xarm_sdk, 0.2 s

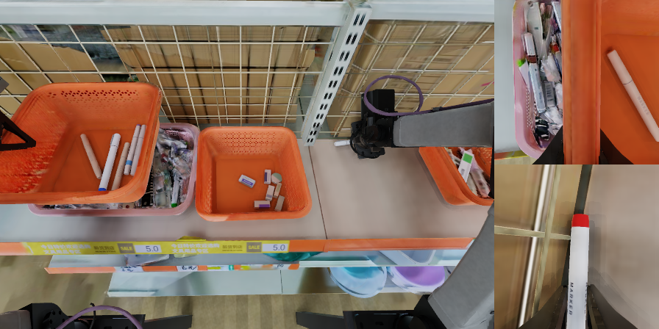R 474 -359 17, 54 -34 -77, -84 -19 -50, 13. L 307 402 221, 36 -21 -91, 3 -97 23, 13. Camera 53 4 553, 53 -2 -85, -1 -100 1
right.set_servo_cartesian([474.0, -359.3, 17.4, -147.0, -22.7, -91.2])
right.set_gripper_position(124)
left.set_servo_cartesian([307.3, 402.1, 221.3, 165.8, -20.0, 6.4])
left.set_gripper_position(127)

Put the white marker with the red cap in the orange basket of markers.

right.set_servo_cartesian([466.5, -359.0, 16.8, -148.3, -22.7, -90.6])
right.set_gripper_position(0)
left.set_servo_cartesian([307.5, 401.9, 221.5, 165.7, -20.0, 6.5])
left.set_gripper_position(0)
